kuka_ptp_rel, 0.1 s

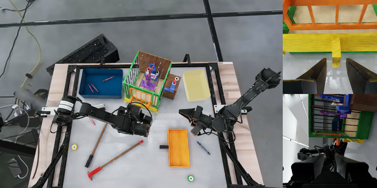R joints 40 45 13 18 64 -82, -11 -190 191, 43 89 -15, 1 -17 -98, 26. L joints -12 120 81 -40 -49 -75, 41 25 64, 72 -29 -64, -37 -93 0, 25. Camera -277 -1 1026, 40 1 -92, -1 -100 -1

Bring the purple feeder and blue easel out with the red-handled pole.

R: PTP_REL {A1 -2.99, A2 8.34, A3 1.08, A4 7.26, A5 -0.41, A6 -0.09}
R: GRIP(26.3)
L: PTP_REL {A1 -1.71, A2 -0.14, A3 -0.09, A4 -1.84, A5 0.09, A6 -2.38}
L: GRIP(25.6)
